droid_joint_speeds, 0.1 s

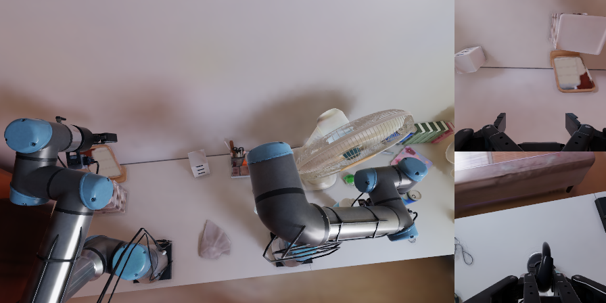R joints 2 -108 132 -112 -102 -78, 87 -621 162, -20 3 -98, 18 98 -1, 21. L joints 72 -126 112 -104 -81 -17, 377 366 437, 49 0 -87, -2 100 -1, 88. Camera -83 -45 1099, 49 -3 -87, -10 -99 -2

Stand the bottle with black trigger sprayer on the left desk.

[-0.04, -0.05, -0.04, 0.09, 0.00, -0.04, 1.00, 0.00, 0.00, 0.00, 0.00, 0.00, 0.00, 0.00]
